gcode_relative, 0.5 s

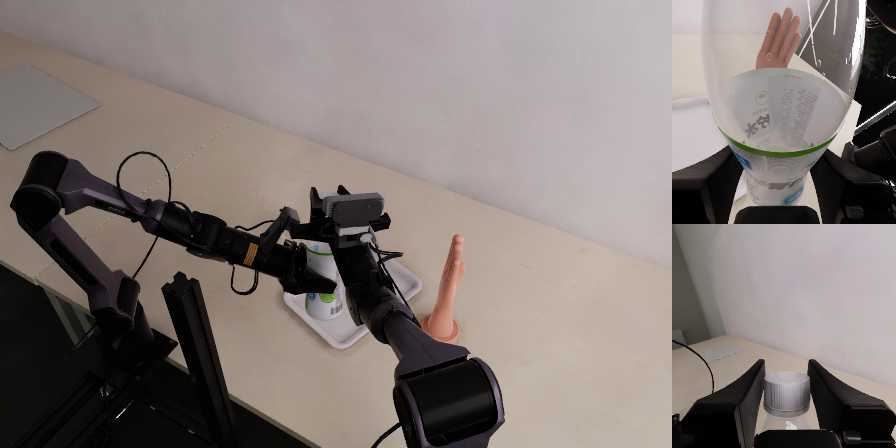R 262 18 346, 64 76 7, 76 -62 -17, 41. L 215 -7 201, 44 -79 -41, -73 -59 35, 59. Camera -334 -387 970, 60 40 -69, 54 -84 -1

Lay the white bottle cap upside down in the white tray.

T1 G91 G1 X0.0 Y0.1 Z0.2 A1.7 B0.7 C4.6 S34.6
T2 G91 G1 X-0.2 Y-0.6 Z0.2 A-1.8 B-0.8 C-5.6 S54.9
